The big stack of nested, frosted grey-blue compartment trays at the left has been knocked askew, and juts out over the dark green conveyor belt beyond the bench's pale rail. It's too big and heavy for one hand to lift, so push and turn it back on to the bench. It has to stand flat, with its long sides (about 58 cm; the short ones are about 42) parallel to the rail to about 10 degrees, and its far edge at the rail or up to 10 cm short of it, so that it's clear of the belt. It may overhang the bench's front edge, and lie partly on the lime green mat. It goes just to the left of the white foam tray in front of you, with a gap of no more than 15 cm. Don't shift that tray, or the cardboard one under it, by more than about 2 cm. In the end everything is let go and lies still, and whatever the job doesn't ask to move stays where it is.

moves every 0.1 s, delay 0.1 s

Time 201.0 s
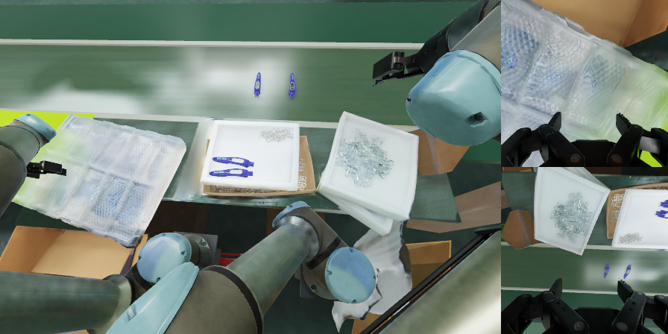C566 R577585336507586550400503508088 L319665317495598517401497490088

L526506430497515499500
L526505430496516499500
L525506431496515499500
L526505431496515499500
L521505442497512499500
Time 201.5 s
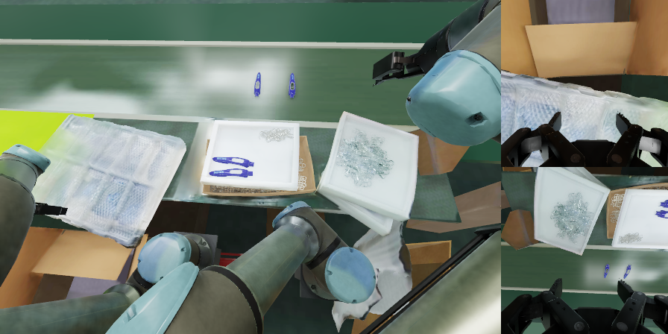C566 R577585336507586550400503508088 L331667285500599512401499514088

L518504452497511500500
L512503466498508500500
L510502472498506500500
L505501485
L503501493
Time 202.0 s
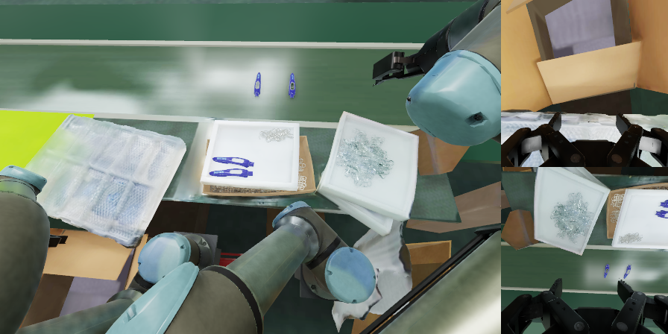C566 R577585336507586550400503508088 L337669267502600508404500528088

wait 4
L500505500
L500510500
L500523500
L500532500
L500539501
